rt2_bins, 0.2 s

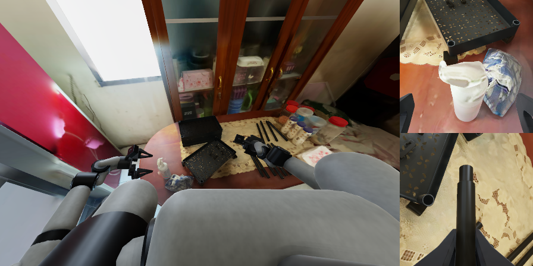R 479 -198 167, 66 17 -73, 73 -39 57, 15. L 351 317 173, 26 -83 -50, -95 -30 0, 89. Base. Camera 65 60 691, 70 1 -72, 1 -100 0

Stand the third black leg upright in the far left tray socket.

0 123 147 133 106 121 149 255 128 128 128 128 128 128 3 128 128 128
